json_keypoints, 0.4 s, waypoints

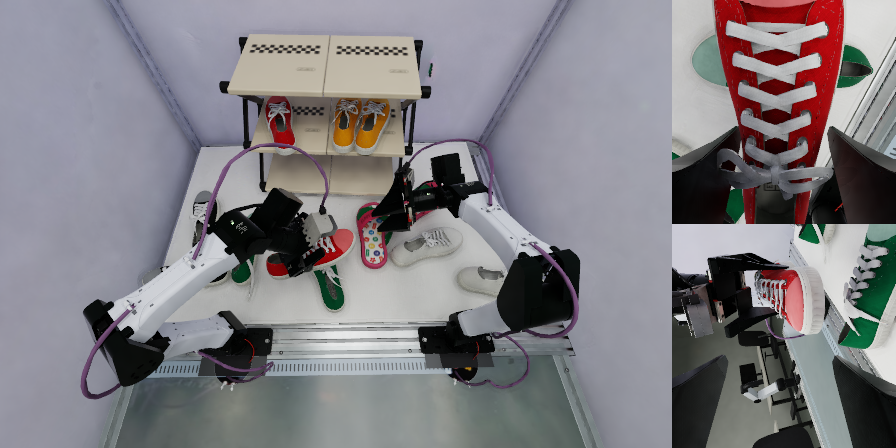R 255 -89 237, 1 96 -26, 7 -26 -96, 88. L 180 102 183, 21 -53 -82, -93 -38 1, 71. Camera -113 16 849, 50 1 -86, -1 -100 -1
{"right": {"points": [254.0, -204.2, 268.7, 251.5, -74.3, 289.0, 259.2, -102.7, 185.1]}, "left": {"points": [155.2, 165.3, 281.4, 138.4, 84.8, 182.8, 222.4, 119.3, 182.3]}}

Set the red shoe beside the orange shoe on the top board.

{"right": {"points": [253.8, -204.2, 268.7, 251.4, -74.2, 288.9, 259.1, -102.8, 185.0]}, "left": {"points": [158.1, 157.6, 298.2, 162.6, 74.9, 207.7, 209.6, 92.6, 207.9]}}
